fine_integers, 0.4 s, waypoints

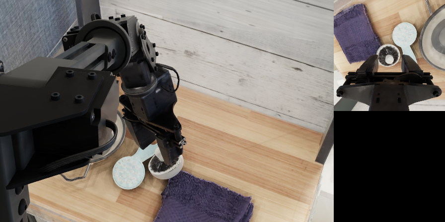R 311 45 50, -10 -28 -95, 34 89 -30, 42. Camera -9 -109 599, 54 24 -80, 41 -91 0
31112,4472,5046,-5486,-30064,4636,4169

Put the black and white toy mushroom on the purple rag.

31077,4299,4261,-5459,-30103,4582,0
